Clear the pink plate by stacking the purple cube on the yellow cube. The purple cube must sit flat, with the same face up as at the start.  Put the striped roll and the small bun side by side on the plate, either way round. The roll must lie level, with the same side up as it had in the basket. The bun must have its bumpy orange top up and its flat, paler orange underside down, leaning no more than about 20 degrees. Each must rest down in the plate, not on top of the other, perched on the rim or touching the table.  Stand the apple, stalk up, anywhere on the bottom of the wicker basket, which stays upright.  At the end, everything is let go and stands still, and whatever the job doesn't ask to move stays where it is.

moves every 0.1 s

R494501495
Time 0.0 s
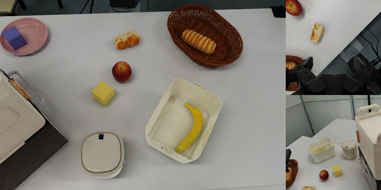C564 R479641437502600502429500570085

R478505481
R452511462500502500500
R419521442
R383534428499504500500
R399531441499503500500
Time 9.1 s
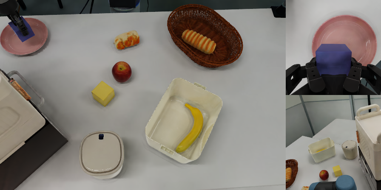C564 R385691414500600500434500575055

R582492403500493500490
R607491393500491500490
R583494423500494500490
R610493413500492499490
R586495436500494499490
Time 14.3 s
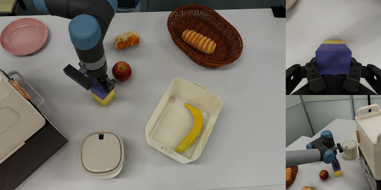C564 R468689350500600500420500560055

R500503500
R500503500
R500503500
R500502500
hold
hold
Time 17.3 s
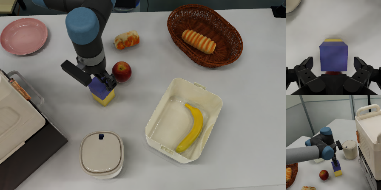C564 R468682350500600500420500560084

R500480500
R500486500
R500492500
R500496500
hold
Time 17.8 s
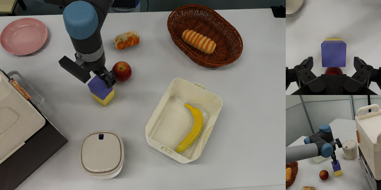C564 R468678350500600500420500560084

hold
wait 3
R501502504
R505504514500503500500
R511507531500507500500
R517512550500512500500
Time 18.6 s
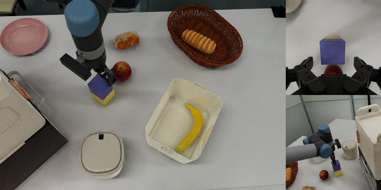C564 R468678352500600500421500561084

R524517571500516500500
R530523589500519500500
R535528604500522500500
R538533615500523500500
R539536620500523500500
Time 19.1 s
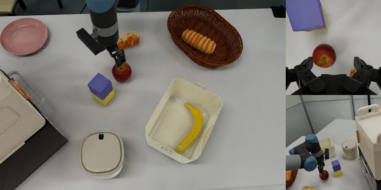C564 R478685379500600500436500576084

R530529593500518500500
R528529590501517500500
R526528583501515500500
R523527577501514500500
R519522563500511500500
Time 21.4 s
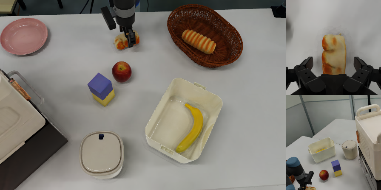C564 R489706415500600500460500591084

R499505501
R499504500
R499502500
hold
hold
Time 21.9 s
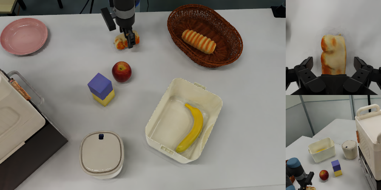C564 R488707415500600500460500592084

hold
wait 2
R500499500500500500460
R500499500500500500460
R500499499500500500460
hold
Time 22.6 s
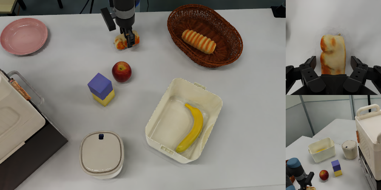C564 R488707415500600500460500592064

R500499499500500500460
R500499499500500500460
R500500500500500500460
R500500500500500500460
R500500500500500500461
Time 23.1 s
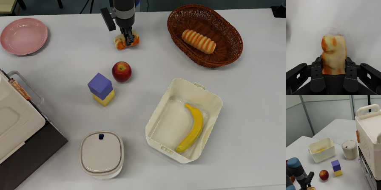C564 R488707415500600500460500592038

R500500500500500500461
R500500500500500500461
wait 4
R500494500
R500488500
R500482500
R500479500
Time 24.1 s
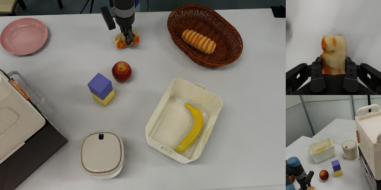C564 R488705415500600500460500592038

R500476500
R500477500
R500482500
R500488500
R500493500
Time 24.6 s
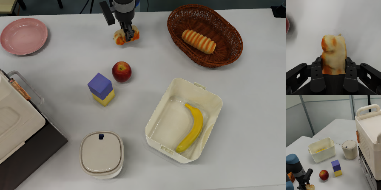C564 R488699415500600500460500592038

R500496500
R500498500
hold
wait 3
R498501498500500499490
R492502494499500496490
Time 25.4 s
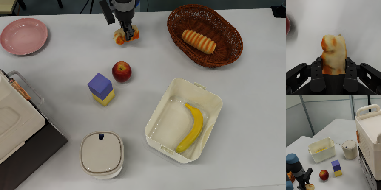C564 R488698415500600500460500592038

R482505487498500492490
R470507479497500486490
R455509471494500481490
R439509464490501477490
R421508460485501474490
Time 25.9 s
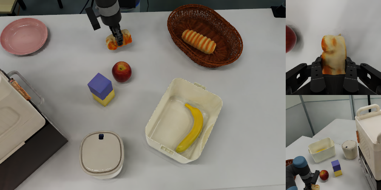C564 R480699409513599497461508592038

R404505459479502474490
R386501461473504475490
R369497467467505477490
R395496478473505484490
R385493486469507488490
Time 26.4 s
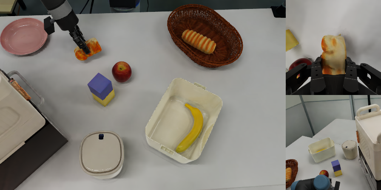C564 R449700397537589472470540587038

R377490496467508492490
R364487506463510495490
R390489509471509498490
R388487518470510501490
R391486525472511503490
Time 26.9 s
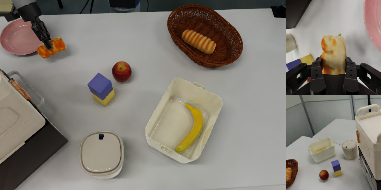C564 R414696397539572442480568571038

R394486531472511505490
R404487532475511506490
R426490528481509505490
R451494520488506504490
R471498513493504502490
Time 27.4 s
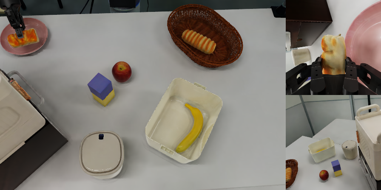C564 R387692405529556423483583554038

R485500507497502501490
R493501503
R497502501
R499502501
R499502500
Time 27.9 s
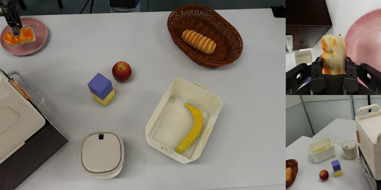C564 R383692407527555421483584552038

hold
hold
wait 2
R501504500
R501508500
R501511500
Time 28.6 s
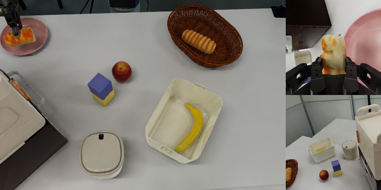C564 R383692407527555421483584552038

R501513500
R502513500
R502513500
R502512500
R502511500
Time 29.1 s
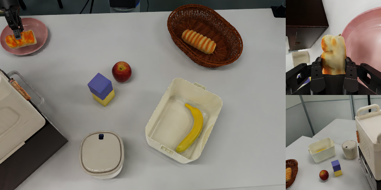C564 R382696407526555421483584552038

R502510500
R502509500
R502508501
R503508501
R503507501
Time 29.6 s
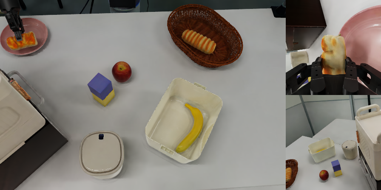C564 R382698407526555421483584552038

R503506500
R502506500
R502506500
R502505500
R502505500
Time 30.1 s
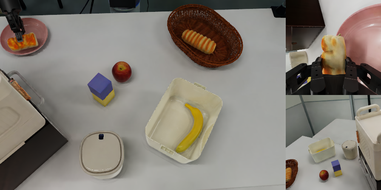C564 R382700407526555421483584552038

R502505500
R502505500
R502505500
R503505501
R503505501
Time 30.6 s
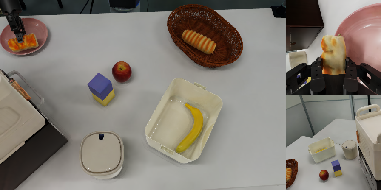C564 R382701407526555421483584552038

R503505501
R502504500
R502503500
R502502500
R502501500
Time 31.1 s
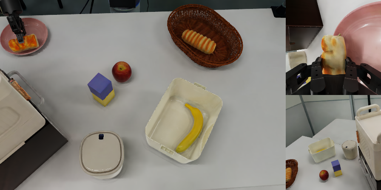C564 R383702407527555421483584552038

R502501500
R502501500
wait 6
R500500500500500500540
R500500500500500500540
R500500500500500500540
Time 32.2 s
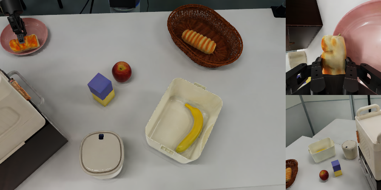C564 R383702407527555421483584552041

R499500500500500500540
R500500500500500500540
R500500500500500500526
R500500500500500501512
R499500500500500501506
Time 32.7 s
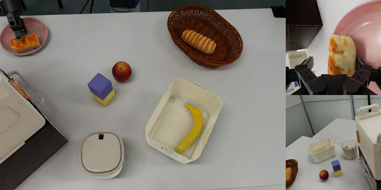C564 R383702407527555421483584552084

hold
hold
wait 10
R498498504
R492492514
R485483528
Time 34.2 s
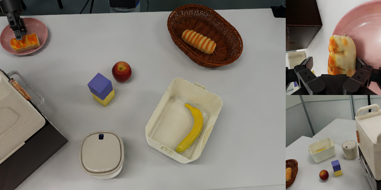C564 R382702408527555421483584552085

R477472544
R473461557
R474454565
R478450567
R484452561
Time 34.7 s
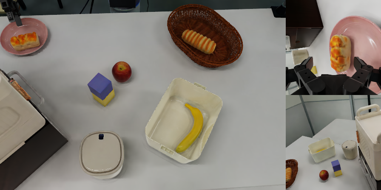C564 R376694422527555421484584552085

R489460548
R493471533
R496481520
R497489511
R497493505
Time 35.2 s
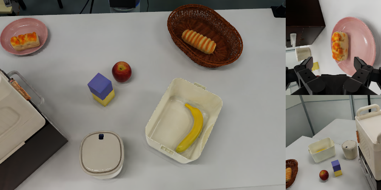C564 R374685433527555421484584552085

R497495503
R497496502
R498496501
R498497501
hold
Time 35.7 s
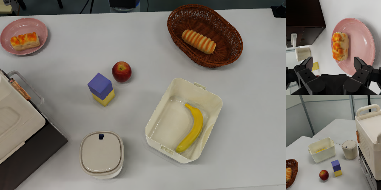C564 R374684434526555421483584552085

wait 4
R502501498
R504502496500497501500
R508502491499494503500
R513503486499491506500
R519504480499487509500
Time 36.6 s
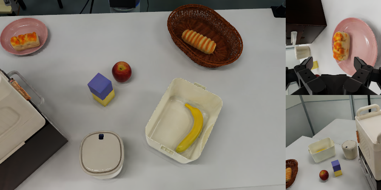C564 R375684433528555421478583551085

R525505475499482511500
R532506469499478514500
R538506465499474517500
R544507461498470519500
R550507458497466522500
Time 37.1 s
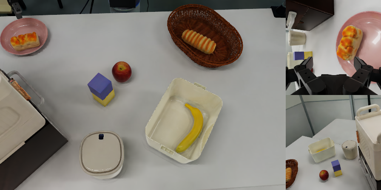C564 R385685424537559428455579542085

R556507455495462524500
R562507454494459526500
R567507453492455527500
R572507453491452528500
R577506454490449528500
